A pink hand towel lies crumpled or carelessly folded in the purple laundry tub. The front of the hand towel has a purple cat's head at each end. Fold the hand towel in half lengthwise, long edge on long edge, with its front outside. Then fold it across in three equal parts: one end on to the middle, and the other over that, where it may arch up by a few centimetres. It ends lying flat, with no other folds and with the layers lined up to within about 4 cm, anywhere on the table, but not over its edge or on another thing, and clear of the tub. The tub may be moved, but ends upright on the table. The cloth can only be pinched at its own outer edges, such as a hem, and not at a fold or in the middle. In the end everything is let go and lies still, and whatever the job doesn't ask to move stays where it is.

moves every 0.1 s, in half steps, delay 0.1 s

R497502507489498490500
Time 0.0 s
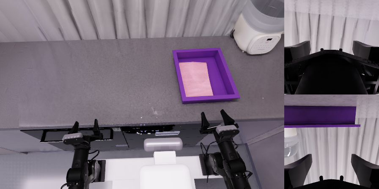C560 R576669326486503599401499486086 L431675318494513599401510492086

R496504512479498483500
R491504527459492460490
R490502540446488439490
R487502549439480428487
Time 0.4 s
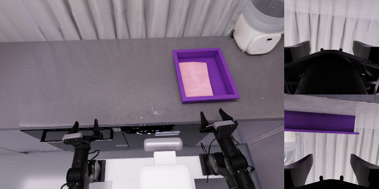C560 R575671328485521597402508483079 L431675318494513599401510492086

R487506554438472423491
R487508554439464425487
R486510552441458431491
R485510550443452442487
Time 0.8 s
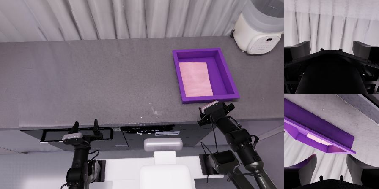C560 R571672338488563577421540454061 L431675318494513599401510492086

R487510549445450445491
R486510545446444454487
R486508540447442458491
R486512538448438464487
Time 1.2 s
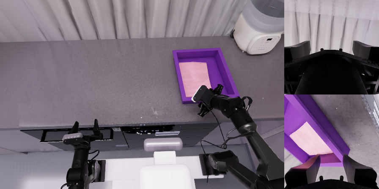C560 R569674347491584554448542425047 L431675318494513599401510492086

R486506533451434472491
R488516529452440481490
R486526523452444486494
R488548515455462493500
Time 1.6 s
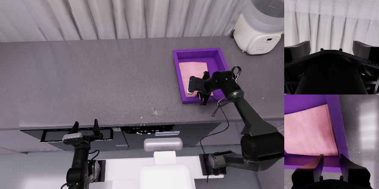C560 R566679359491596525489524403032 L431675318494513599401510492086

R489562509457478497500
R493552497466490498500
R496532486474496500500
R498500475484498501500
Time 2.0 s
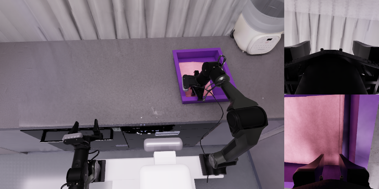C560 R564692365492599508498507400032 L431675318494513599401510492086

R499480472489500502500
R499470469492500503500
R498470468492500503500
R499472465492500503500
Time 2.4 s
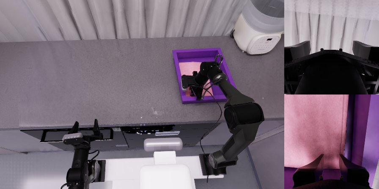C560 R564693366492599507499507400032 L431675318494513599401510492086

R499472465492500503500
R501472468494500502500
R501480473493500500500
R501490480493500500500
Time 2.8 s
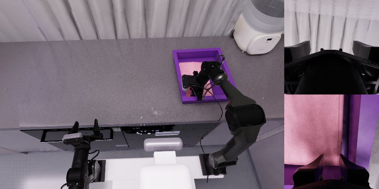C560 R564691364491599506499506400032 L431675318494513599401510492086

R502498489
R501498494
R502498499
hold
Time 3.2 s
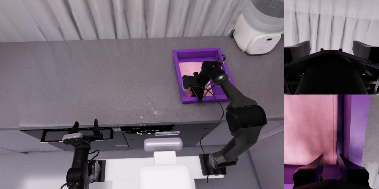C560 R564690362492600503499503400032 L431675318494513599401510492086

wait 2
R501508502
R501514502497500499500
R501518502
R499522503494500499500
R498528501493498500500
R499528503493498500500
R499528503
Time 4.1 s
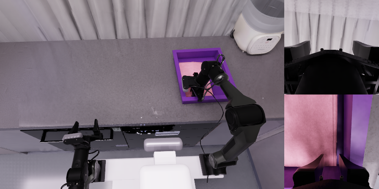C560 R564692362492600501499501400032 L431675318494513599401510492086

R501528502
R500528500496500498500
R499530498
R501532497
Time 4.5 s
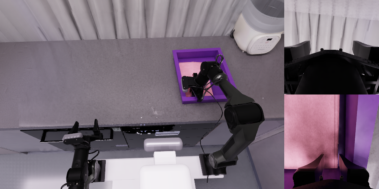C560 R564694363492600500499500400031 L431675318494513599401510492086

R500534496494498499500
R500530493494498499500
R500524493494498499500
R501516490494498499500
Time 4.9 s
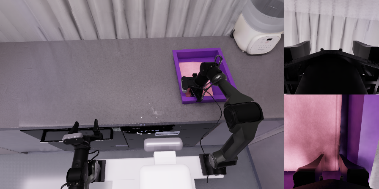C560 R564695363492600501499501400031 L431675318494513599401510492086

R501512487494498499500
R500512488494500499469
R500512488494500499469
R500512488494500499483
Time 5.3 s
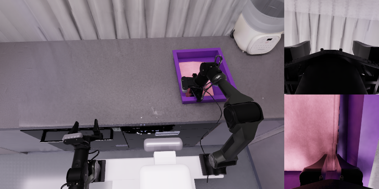C560 R564695363492600501499500400014 L431675318494513599401510492086

R501512490494498499490
R501512490494498499490
R501512490494498499490
R500510493
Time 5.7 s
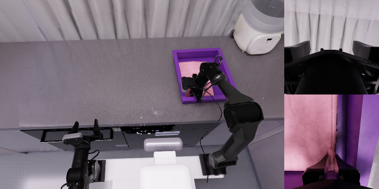C560 R564695363492600500499500400011 L431675318494513599401510492086

R500500500500500500490
hold
hold
hold
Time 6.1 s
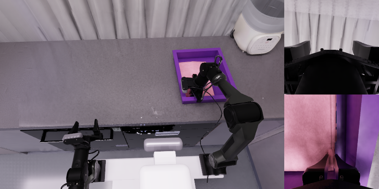C560 R564696362492600500499499400011 L431675318494513599401510492086

hold
hold
R500484504506500501490
R500466507511502502490
R499422517527504504490
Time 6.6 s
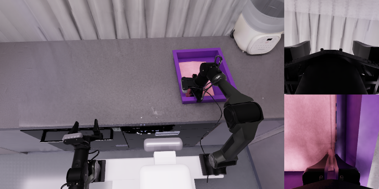C560 R564695362492600500499500400011 L431675318494513599401510492086

R497380525540508507490
R494346535551518512490
R492330543552528518490
R489326545551536527490
